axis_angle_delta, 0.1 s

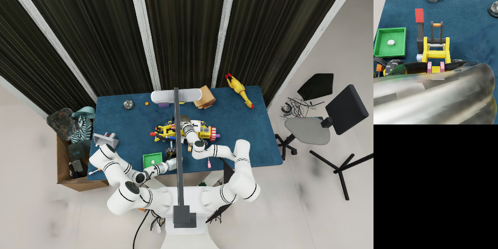R 446 57 156, -1 72 -70, 100 1 0, 25, tips -6 91 121, -20 114 148, -18 82 83, -33 77 73, -53 77 67. L 307 74 46, 71 18 -68, -1 -96 -27, 24, tips -5 94 135, 14 115 159, 19 77 104, 39 77 99, 54 76 80. Camera -154 7 1356, 45 -3 -89, -6 -100 0

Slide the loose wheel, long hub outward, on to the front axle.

right position: 0.0 0.0 0.0; rotation: 0.94 -0.03 -0.33 0.1; gripper: 0.0; index: 0.0 0.0 0.0
left position: 0.5 0.0 0.1; rotation: 0.46 -0.30 -0.83 0.3; gripper: 0.0; thumb: 0.0 0.0 0.0; index: 0.0 0.0 0.0; ring: 0.0 0.0 0.0
